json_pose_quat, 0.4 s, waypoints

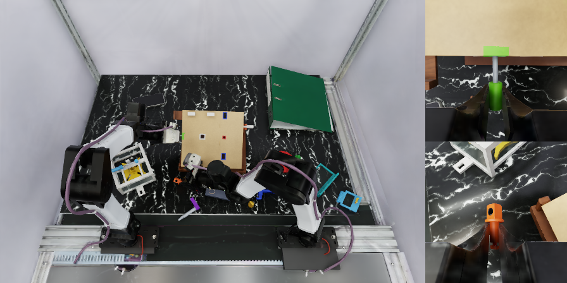R 195 130 47, 26 92 -31, 95 -30 -11, 11. L 367 180 97, 30 -72 -62, -89 3 -46, 15. Camera -178 10 968, 51 1 -86, 0 -100 -1
{"right": {"position": [0.195, 0.130, 0.047], "rotation": [0.384, -0.672, -0.449, -0.447], "gripper": 0.011}, "left": {"position": [0.367, 0.180, 0.097], "rotation": [0.118, 0.556, -0.709, 0.417], "gripper": 0.015}}

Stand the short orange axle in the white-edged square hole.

{"right": {"position": [0.195, 0.130, 0.054], "rotation": [0.388, -0.669, -0.451, -0.446], "gripper": 0.000}, "left": {"position": [0.368, 0.178, 0.098], "rotation": [0.118, 0.555, -0.712, 0.414], "gripper": 0.000}}
